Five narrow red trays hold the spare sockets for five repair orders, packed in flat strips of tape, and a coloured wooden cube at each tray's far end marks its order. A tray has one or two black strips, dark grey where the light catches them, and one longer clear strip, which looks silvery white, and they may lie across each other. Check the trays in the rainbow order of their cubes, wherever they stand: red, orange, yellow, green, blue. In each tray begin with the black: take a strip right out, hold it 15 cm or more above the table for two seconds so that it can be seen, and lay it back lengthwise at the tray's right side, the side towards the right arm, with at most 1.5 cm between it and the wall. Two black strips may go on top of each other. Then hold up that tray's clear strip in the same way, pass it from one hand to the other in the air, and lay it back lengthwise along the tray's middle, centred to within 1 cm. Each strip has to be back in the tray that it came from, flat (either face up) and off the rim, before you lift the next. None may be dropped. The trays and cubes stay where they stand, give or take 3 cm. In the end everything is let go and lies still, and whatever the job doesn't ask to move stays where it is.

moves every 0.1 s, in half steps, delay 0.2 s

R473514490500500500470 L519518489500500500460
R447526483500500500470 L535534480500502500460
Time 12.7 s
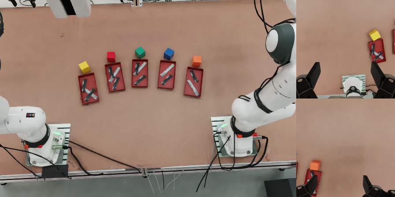C567 R620705478501600498600499505087e618640360 L351697457498600493600502492087e356638342

R404546468502500500472 L564560464502502500460
R371560456502502500487 L587578449504502500470
R349568442 L604588432506502500486
R342568432 L611592419506502498492
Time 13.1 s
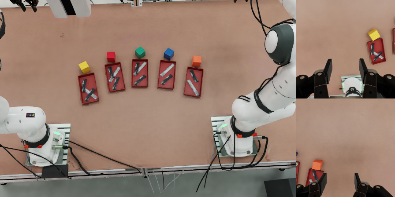C567 R613710477501600497600499506058e617640360 L355703456498600492600502491048e357637341

R346566428506504500500 L612592411506500498500
R350566426506504500500 L610592411506500496500
R354566429506504502500 L608594413506500496500
R356566431506504502500 L608594415508500497500
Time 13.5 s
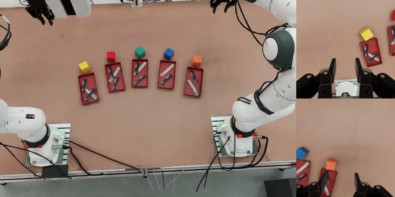C567 R588722470501600496600499506058e613639357 L372718448497600493599503489037e359636334

R354566433506506502500 L607594417508500497500
R354566435506506502500 L607592419506500498500
R352566439506506502500 L605592420506500498500
R349570442504504502500 L605590422506500496500
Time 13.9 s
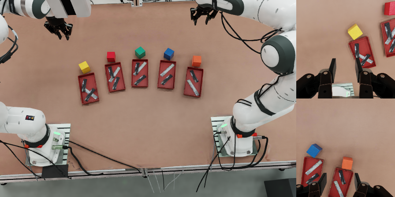C567 R565733461501600498600499506058e610638355 L389734438497600494599502487037e361636329

R353572451 L605590424506500496500
R358574457 L605592426506500496500
R384564471 L607594431
R405552482 L610598433504500496500
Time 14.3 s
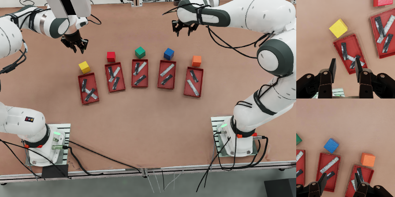C567 R542743451500600499600500505058e606639356 L405749428497600496599503486037e363636328

R442528498 L612602437
R469508510 L614606439500502496500
R487496517504504500500 L612608443
R493492518504504500500 L610608447502502500500
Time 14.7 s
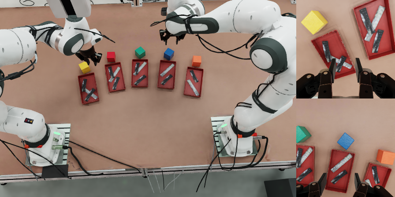C567 R529752445500600498600500505058e601641360 L421763417497600499599502485037e367637331

R495492516504504500500 L595600454
R495494516504504500500 L587592461502502500500
R497496512 L566572474
R497498510 L551552487
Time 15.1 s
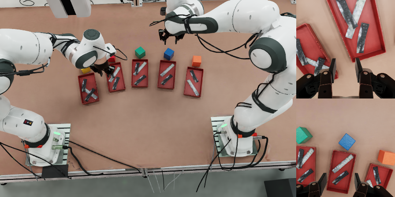C567 R528751446500600499600500505058e601642361 L436779408498600499599502484037e372639341

R498502506 L532528500
R498502504 L522510507
L513500511
L509494511
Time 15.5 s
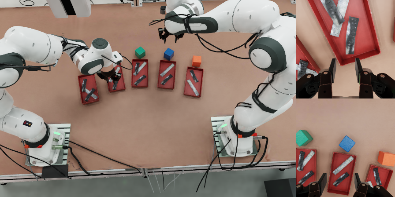C567 R528751447500600500600500503058e601642361 L442788404498600498599501484037e375642349

L507496510
L505496508
L506498506
L504498504
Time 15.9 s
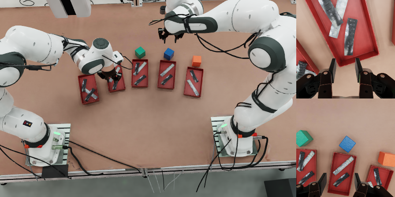C567 R527751447500600500600500503058e601642361 L443787404498600498599501484037e376643350

hold
hold
hold
hold
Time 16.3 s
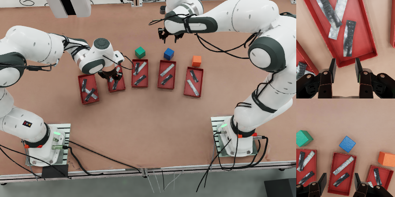C567 R527751447500600500600500503058e601642361 L443787405498600500599502484037e376643350

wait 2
L502520498
L504540498
L506558498500502500500
L508564497
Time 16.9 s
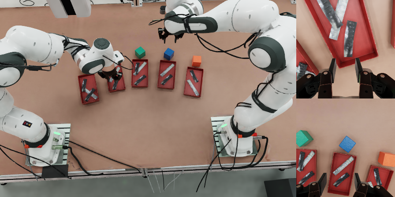C567 R527751447500600500600500503058e601642361 L443788405498600500599502483037e376643350

L508562497
L508542499
L508532502
L506522504
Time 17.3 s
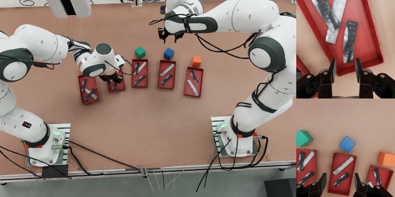C567 R527751447500600500600500503058e601642361 L443796404497600500598503483037e379646356

L506516504
L504512502
L504506500
L504502500
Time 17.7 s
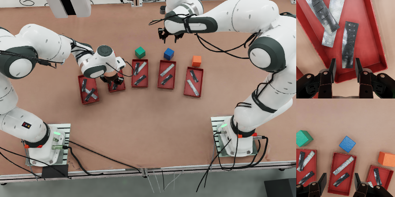C567 R527751447500600500600500503058e601642361 L444800405497600500598503482037e380648359

hold
hold
hold
L502504502
L502510502
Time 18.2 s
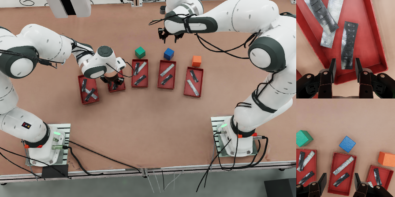C567 R527751447500600500600500503058e601642361 L444801405497600500598502483037e381649360

L500516500
L500520498
L500516498
L500512498
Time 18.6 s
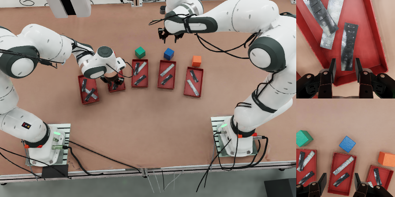C567 R527751447500600500600500503058e601642361 L444802405498600500598502483037e381649360

L502506500
hold
hold
hold
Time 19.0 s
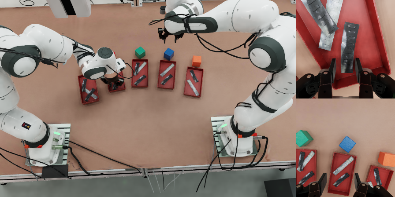C567 R527751447500600500600500503058e601642361 L444804405498600500598502483037e382650362

L500500500500500500463
L500500500500500500463
L498500500500500500466
L496502498500500500479
L496502498500500500479
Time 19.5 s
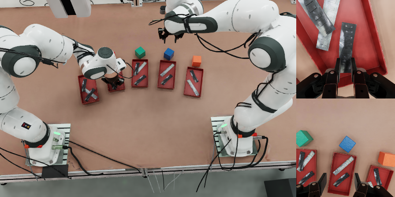C567 R527751447500600500600500503058e601642361 L444803405498600500598502483021e382650361

L496502498500500500479
L496486498
L496472498
L500438498500492496490
L504406500501486490490
L508374501501476484490
L504352502501472480490
L496346498501468478490
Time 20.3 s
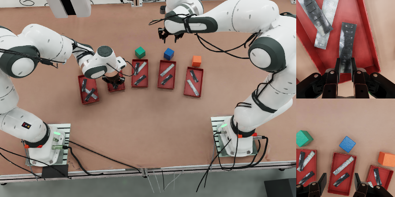C567 R527751447500600500600500503058e601642361 L447799405502600500599498488021e380648359

L490348493504466476490
L487354491504466476490
L487360489504466476490
L487380487503470480490
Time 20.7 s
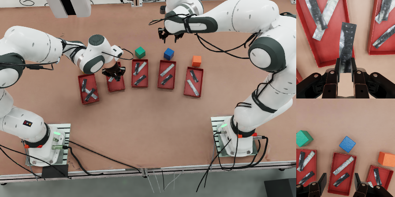C567 R527751447500600500600500503058e601642361 L452780408515599501599485506021e375642347

L487396487503476484490
L483430485503486490490
L483458483500492494490
L483478481
